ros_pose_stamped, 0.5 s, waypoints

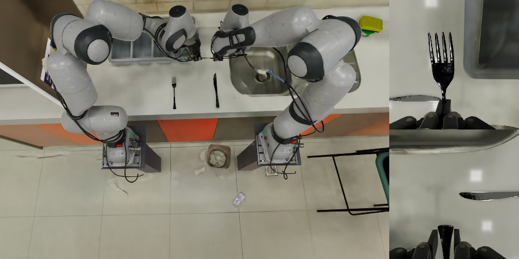R 417 -100 134, 0 21 -98, -100 0 0, 23. L 417 -15 136, 0 -26 -96, 100 1 0, 5. Camera -291 13 1241, 26 1 -96, -2 -100 -1
right_pose: {position: {x: 0.4174, y: -0.1004, z: 0.1344}, orientation: {x: -0.704, y: 0.703, z: 0.072, w: 0.074}}
right_gripper: {position: 0.0234}
left_pose: {position: {x: 0.4167, y: -0.0147, z: 0.1362}, orientation: {x: 0.698, y: 0.703, z: -0.094, w: 0.094}}
left_gripper: {position: 0.0048}

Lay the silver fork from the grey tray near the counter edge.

right_pose: {position: {x: 0.4157, y: -0.1286, z: 0.1966}, orientation: {x: -0.688, y: 0.719, z: 0.069, w: 0.073}}
right_gripper: {position: 0.0311}
left_pose: {position: {x: 0.3964, y: 0.0244, z: 0.1359}, orientation: {x: 0.707, y: 0.695, z: -0.094, w: 0.091}}
left_gripper: {position: 0.0005}
